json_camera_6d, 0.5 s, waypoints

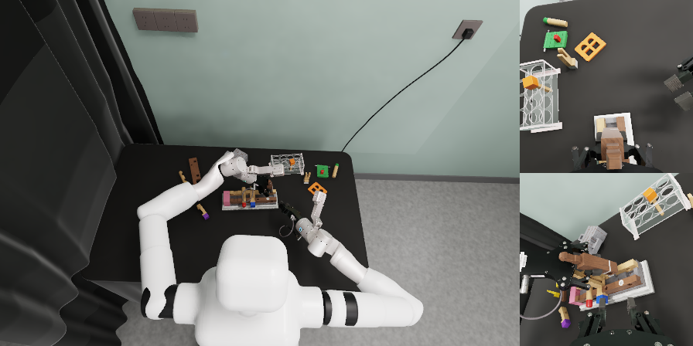R 104 134 1268, -41 -45 80, 75 33 57, 29. L 41 62 1327, 56 33 76, 0 91 -40, 23. Camera 1309, 3 -53 -85
{"right": {"position": [0.104, 0.134, 1.268], "rotation": [0.514, -0.833, -0.202, 0.753, 0.326, 0.572], "gripper": 0.029}, "left": {"position": [0.041, 0.062, 1.327], "rotation": [0.827, -0.229, -0.514, 0.002, 0.915, -0.404], "gripper": 0.023}}

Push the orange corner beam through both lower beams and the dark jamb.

{"right": {"position": [0.152, 0.135, 1.286], "rotation": [0.203, -0.891, -0.406, 0.883, -0.013, 0.469], "gripper": 0.030}, "left": {"position": [0.051, 0.067, 1.359], "rotation": [0.874, -0.298, -0.383, 0.059, 0.849, -0.525], "gripper": 0.000}}
